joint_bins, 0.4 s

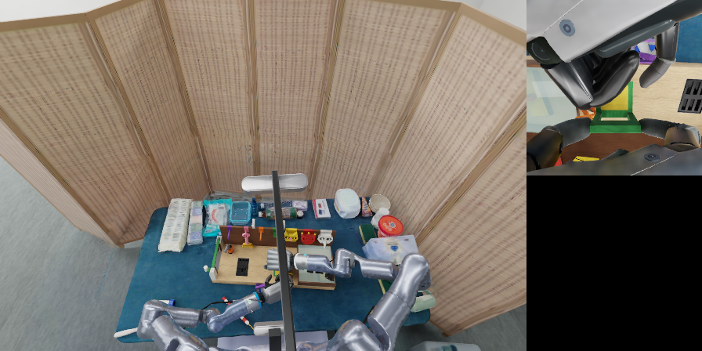R joints 48 -61 46 -118 76 5 153, 343 -41 224, 13 -8 -99, 9 99 -7, 45, tips -13 94 125, -23 137 135, -28 81 85, -45 82 78, -63 85 73. L joints -34 -95 -20 -111 93 31 121, 312 -42 178, 79 -13 -60, -9 -99 9, 65, tips -2 82 134, 13 140 149, 16 84 79, 34 90 74, 51 88 66. Camera -105 22 1252, 69 -2 -73, -5 -100 -2

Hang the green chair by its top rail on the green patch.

128 128 128 128 128 128 128 0 128 128 128 128 128 128 128 128 128 128 128 128 128 128 128 121 129 125 136 132 129 115 159 128 128 128 128 128 128 128 128 128 128 128 128 128 128 128
